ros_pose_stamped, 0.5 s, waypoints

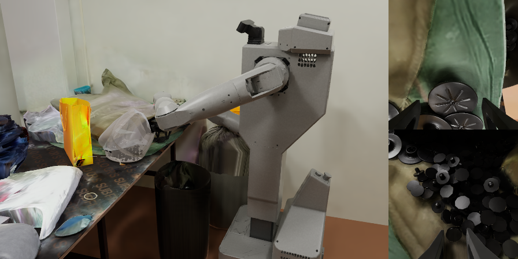R 591 -135 27, 71 37 -59, 47 -88 0, 23. L 584 35 26, -1 0 -100, -97 23 1, 64. Camera -291 1673 741, 36 -87 -34, -92 -39 0
right_pose: {position: {x: 0.5907, y: -0.1355, z: 0.0270}, orientation: {x: -0.867, y: -0.215, z: -0.437, w: 0.107}}
right_gripper: {position: 0.0234}
left_pose: {position: {x: 0.5845, y: 0.0353, z: 0.0258}, orientation: {x: 0.619, y: -0.785, z: 0.000, w: 0.004}}
left_gripper: {position: 0.0644}

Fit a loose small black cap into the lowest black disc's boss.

right_pose: {position: {x: 0.5918, y: -0.1346, z: 0.0252}, orientation: {x: -0.867, y: -0.215, z: -0.438, w: 0.107}}
right_gripper: {position: 0.0232}
left_pose: {position: {x: 0.5809, y: 0.0332, z: 0.0184}, orientation: {x: 0.617, y: -0.787, z: -0.004, w: 0.006}}
left_gripper: {position: 0.0537}
